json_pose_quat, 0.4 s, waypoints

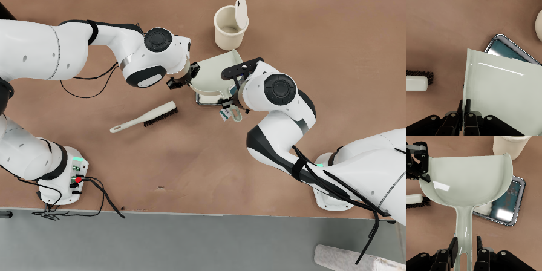R 190 -119 271, 33 15 -93, 38 -93 -1, 30. L 289 43 181, 13 -19 -97, 54 -81 23, 6. Camera -190 -8 1175, 27 -1 -96, 2 -100 1
{"right": {"position": [0.190, -0.119, 0.271], "rotation": [0.040, -0.964, -0.188, -0.181], "gripper": 0.030}, "left": {"position": [0.289, 0.043, 0.181], "rotation": [0.109, 0.950, 0.289, 0.034], "gripper": 0.006}}

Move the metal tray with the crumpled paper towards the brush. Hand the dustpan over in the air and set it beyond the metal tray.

{"right": {"position": [0.193, -0.110, 0.267], "rotation": [0.031, -0.966, -0.191, -0.173]}, "left": {"rotation": [0.110, 0.950, 0.289, 0.034], "gripper": 0.000}}
